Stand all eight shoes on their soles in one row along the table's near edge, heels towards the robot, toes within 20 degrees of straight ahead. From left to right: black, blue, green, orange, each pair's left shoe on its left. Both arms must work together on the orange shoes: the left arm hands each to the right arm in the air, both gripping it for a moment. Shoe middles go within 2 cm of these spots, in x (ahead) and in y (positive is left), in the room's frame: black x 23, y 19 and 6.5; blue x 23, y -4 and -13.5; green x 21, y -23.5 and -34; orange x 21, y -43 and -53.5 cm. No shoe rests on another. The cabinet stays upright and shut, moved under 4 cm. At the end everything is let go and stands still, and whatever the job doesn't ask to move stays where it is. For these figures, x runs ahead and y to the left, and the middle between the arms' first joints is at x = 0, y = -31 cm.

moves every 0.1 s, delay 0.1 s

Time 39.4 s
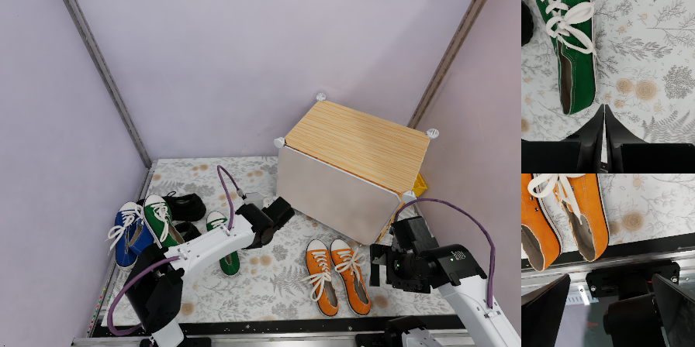C548 R584684313502595532599503486086 L486690349473581553596516524000

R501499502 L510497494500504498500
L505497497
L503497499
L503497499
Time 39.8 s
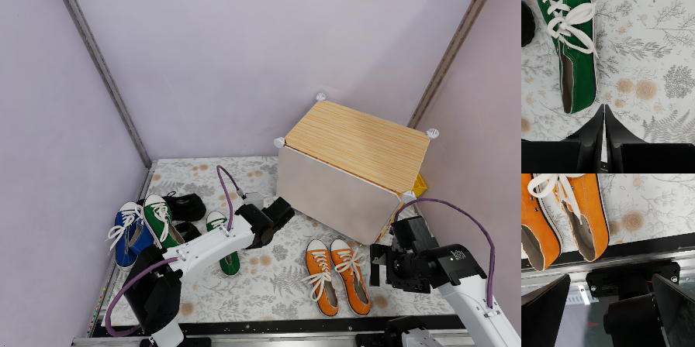C548 R584684313502595532599503485086 L487689348474581553596516523000

L502497499
L502497499
L495494504500499496514
L488493508500497495506
L475497517500495493519
L463503525500492491511
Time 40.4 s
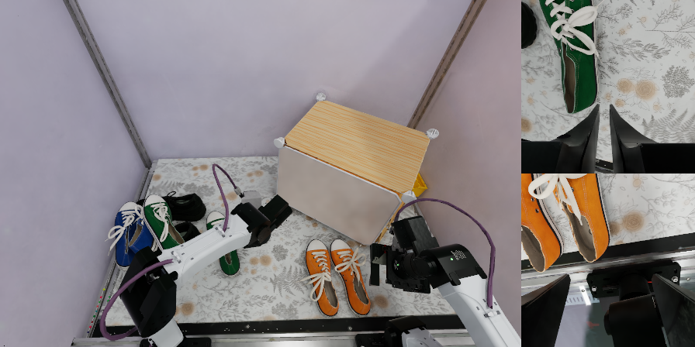C548 R584684313502595532599503485086 L485687349476581554596513524008

L459518527500492491540
L462532525499493491534
L475539521499496492540
L484539519500498492528
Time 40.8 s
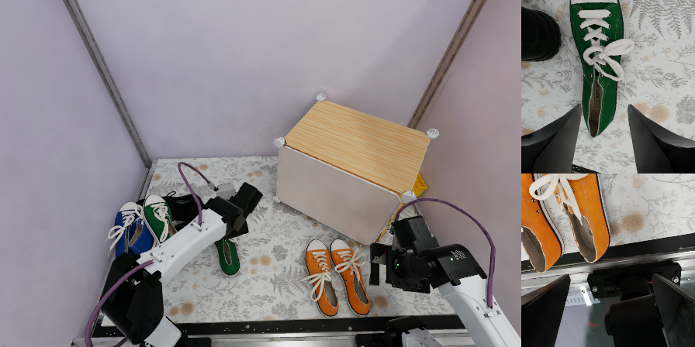C548 R584684313502595533599504484086 L470690356475582551593507535052

L493530516501500492529
L497525514502501493517
L501517511501501495508
L503513507501501496500
